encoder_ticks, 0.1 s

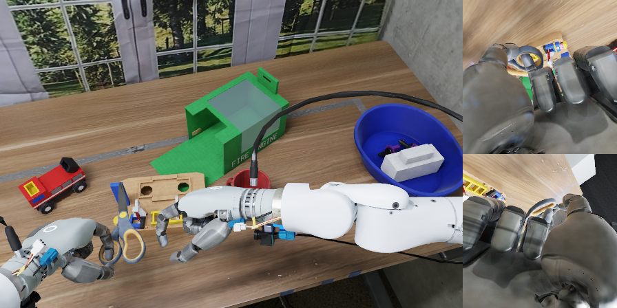R joints -25 -65 -58 -147 11 -29 6, 347 84 210, -26 60 -76, -95 -30 10, 23, tips -55 -145 232, -52 -176 233, -23 -143 136, -2 -144 133, 17 -151 126. L joints 85 41 -20 -141 27 1 -54, 373 189 169, -11 -23 -97, 99 3 -12, 5, tips -72 155 214, -73 169 216, -45 148 126, -24 150 123, -4 157 116. Camera 39 67 852, 59 -17 -79, -28 -96 0
1763,1306,1384,374,2175,1721,2121,23,-55,-145,232,-52,-176,233,-23,-143,136,-2,-144,133,17,-151,126,3013,2510,1825,444,2359,2064,1438,5,-72,155,214,-73,169,216,-45,148,126,-24,150,123,-4,157,116

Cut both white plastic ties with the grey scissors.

1763,1306,1383,374,2175,1721,2120,24,-55,-146,232,-52,-176,233,-23,-143,136,-2,-144,133,17,-151,126,2967,2557,1837,499,2292,1972,1419,0,-72,155,214,-73,169,216,-45,148,126,-24,150,123,-4,157,116
